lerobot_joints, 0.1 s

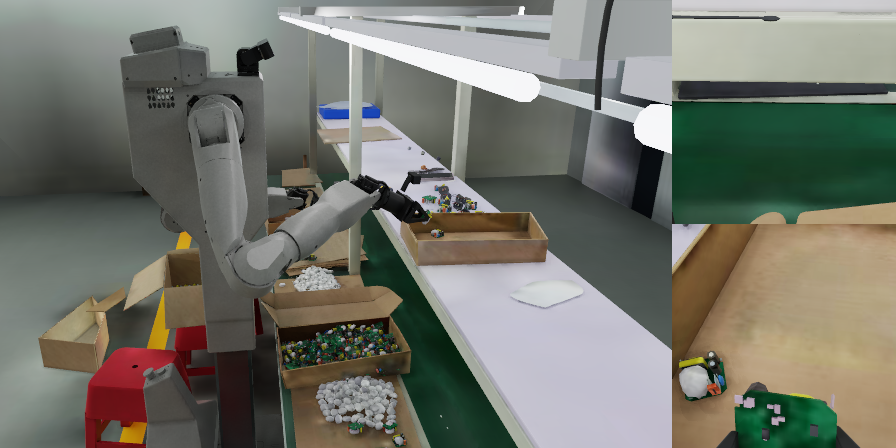R joints -10 -51 23 125 -72 -36 -39, 583 -220 541, 87 17 -47, 17 -98 -4, 35. L joints -30 3 4 -126 4 26 0, 451 253 389, 94 2 -34, 2 -100 0, 89. Camera 99 -1805 1115, 13 93 -34, 99 -14 0
{"right_j1.pos": -9.7, "right_j2.pos": -50.7, "right_j3.pos": 22.6, "right_j4.pos": 124.8, "right_j5.pos": -71.9, "right_j6.pos": -35.9, "right_j7.pos": -39.5, "right_grip.pos": 39, "left_j1.pos": -30.3, "left_j2.pos": 2.9, "left_j3.pos": 3.8, "left_j4.pos": -125.7, "left_j5.pos": 4.4, "left_j6.pos": 25.5, "left_j7.pos": 0.1, "left_grip.pos": 99}

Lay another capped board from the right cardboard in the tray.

{"right_j1.pos": -18.3, "right_j2.pos": -47.3, "right_j3.pos": 28.6, "right_j4.pos": 119.0, "right_j5.pos": -72.9, "right_j6.pos": -41.6, "right_j7.pos": -41.1, "right_grip.pos": 32, "left_j1.pos": -30.3, "left_j2.pos": 2.9, "left_j3.pos": 3.8, "left_j4.pos": -125.7, "left_j5.pos": 4.4, "left_j6.pos": 25.5, "left_j7.pos": 0.1, "left_grip.pos": 99}
